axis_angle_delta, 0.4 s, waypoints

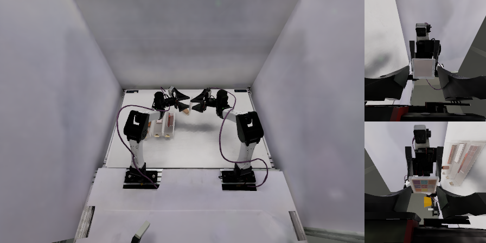R 407 -28 232, 25 97 -4, 1 -5 -100, 71. L 429 6 231, 28 -96 3, 1 4 100, 82. Camera -196 25 966, 54 2 -84, 0 -100 -2

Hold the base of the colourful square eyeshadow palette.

right position: 0.0 -0.1 0.0; rotation: -0.38 0.15 -0.91 0.2; gripper: 3.0
left position: 0.2 -1.0 0.1; rotation: 0.21 -0.71 -0.67 0.4
